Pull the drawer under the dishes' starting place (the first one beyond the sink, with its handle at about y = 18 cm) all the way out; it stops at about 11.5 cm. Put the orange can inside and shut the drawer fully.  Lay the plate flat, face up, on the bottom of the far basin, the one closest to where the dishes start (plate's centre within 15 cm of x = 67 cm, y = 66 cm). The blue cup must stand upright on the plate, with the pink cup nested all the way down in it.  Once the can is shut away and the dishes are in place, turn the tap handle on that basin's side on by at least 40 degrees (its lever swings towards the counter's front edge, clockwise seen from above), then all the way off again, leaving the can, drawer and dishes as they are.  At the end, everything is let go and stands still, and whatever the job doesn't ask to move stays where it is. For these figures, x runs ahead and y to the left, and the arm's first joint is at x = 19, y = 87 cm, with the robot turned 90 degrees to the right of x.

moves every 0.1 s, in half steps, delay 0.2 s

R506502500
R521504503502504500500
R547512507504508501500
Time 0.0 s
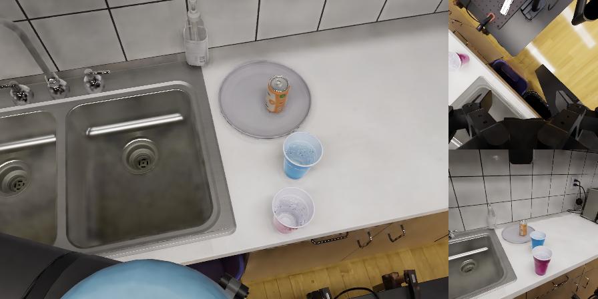C562 R495613252501600501447502415085

R575520512508512500500
R599532518509516502500
R620544526511520501500
R636560534513522503500
R649578543515524502500
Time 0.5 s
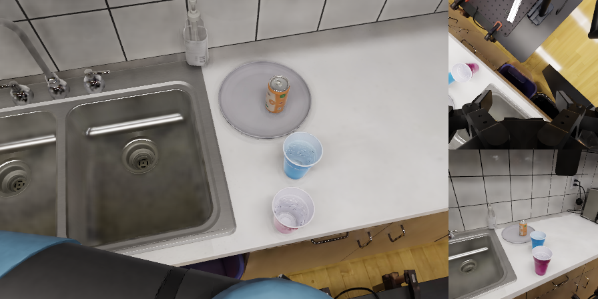C562 R509616255501600506440505420085

R657600551516526504500
R660622561516530506500
R656644572516530508500
R648664580517530510500
R634682590517530512500
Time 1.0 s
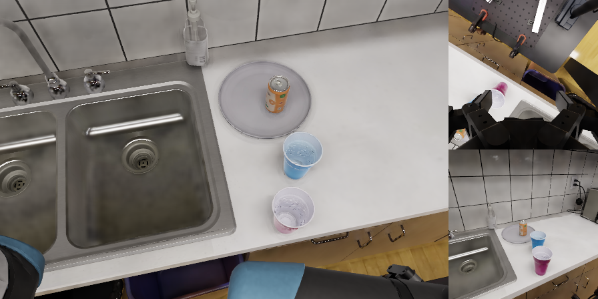C562 R544637265501599517425512435085

R618696594518532514500
R597710599518530514500
R576716598517528516500
R551716598515526517500
R532710593513526517500
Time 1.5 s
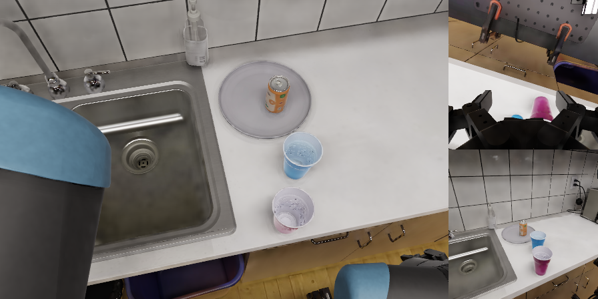C562 R572678285498595530411512456085

R512700588512524516500
R499682579510520516500
R488658567510516514500
R483630554507514513500
R479600540504510509500
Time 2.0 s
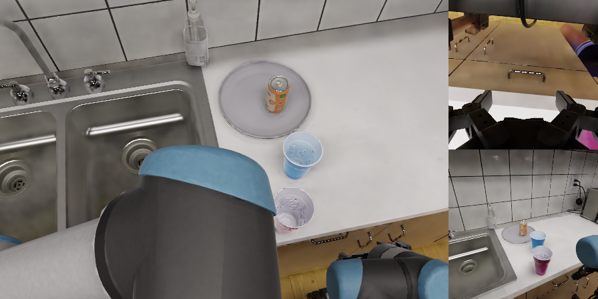C562 R578722304493591540404504474085

R484562527501506506500
R491530513
R495512503
R494506501
R494506501
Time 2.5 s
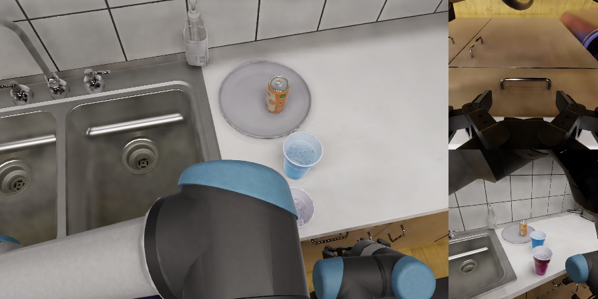C562 R576738311492590543402501480085

R494506501
R496504501
R496502501
hold
R496510509504500501460
R496518517507500502460
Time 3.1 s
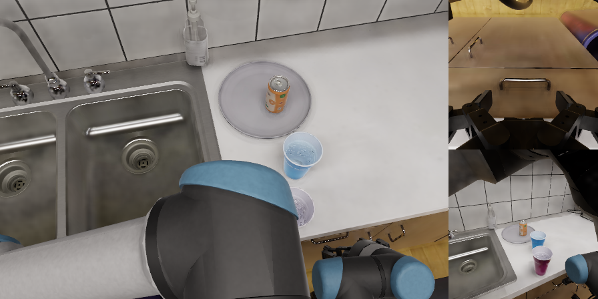C562 R575738311492590543402500480085

R494524524509500502460
R496524524509500502460
R496524524509500502460
R496524524509500502460
R497518519506500500469
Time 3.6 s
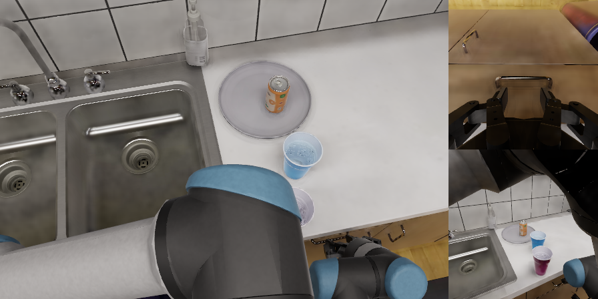C562 R574743315490587547402500480038

R498520517504500499483
R500522516500500500495
R498528517
R499520513
R500516508
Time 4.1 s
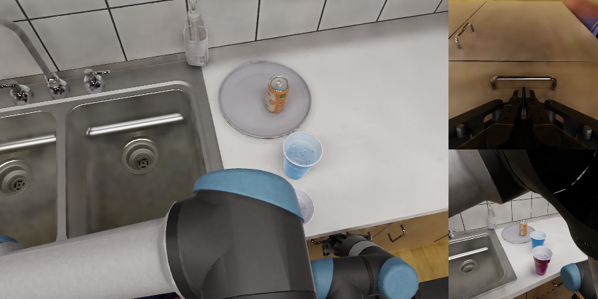C562 R573748319490586550402500480001

R502512508
R501512506
R501512504
R500508502
R502508501
